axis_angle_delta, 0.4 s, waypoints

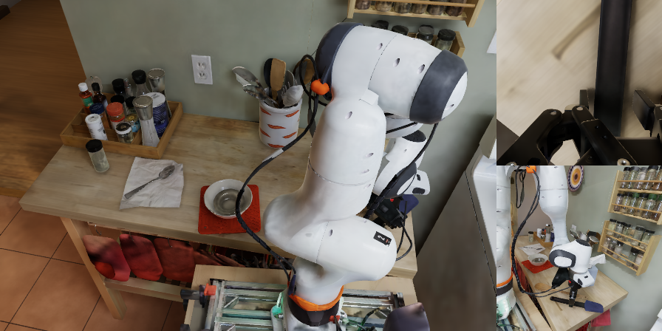R 281 -208 18, 0 0 -100, 77 64 0, 49. Camera -449 115 964, 70 5 -71, 8 -100 0

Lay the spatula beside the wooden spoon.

position: 0.0 0.0 5.1; rotation: 0.62 0.72 -0.30 0.1; gripper: 4.8
